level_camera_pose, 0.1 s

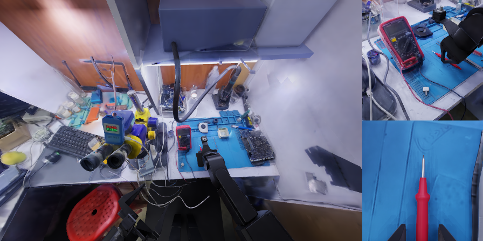R 116 636 159, -8 90 43, 98 0 20, 24. L -91 452 -25, 52 32 79, 83 0 -55, 100. Base. Camera 654, 0 86 51, 100 0 0
R529659290492590543598500520024 L477613244552532579583500445100 B500500500

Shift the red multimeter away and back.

R529657289492591541598500520027 L477613244552532579583500445099
